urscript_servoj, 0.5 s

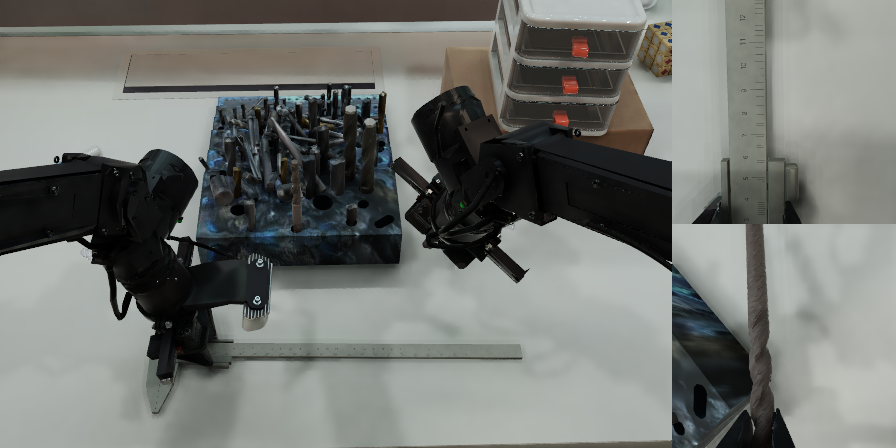R joints 27 104 77 -33 8 68, 414 -128 86, 48 8 -87, -61 -69 -40, 11. L joints -21 112 75 -46 16 71, 327 126 14, -3 -30 -95, -100 5 1, 29. Camera -124 13 718, 66 -4 -75, -5 -100 1
servoj([0.4748, 1.8213, 1.3455, -0.5832, 0.1408, 1.1890]) # right
rq_move(222) # right
servoj([-0.3644, 1.9465, 1.3017, -0.8057, 0.2774, 1.2396]) # left
rq_move(170) # left

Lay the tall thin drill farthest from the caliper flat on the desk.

servoj([0.5192, 1.7281, 1.0504, -0.3042, 0.2995, 0.7952]) # right
rq_move(255) # right
rq_move(202) # left
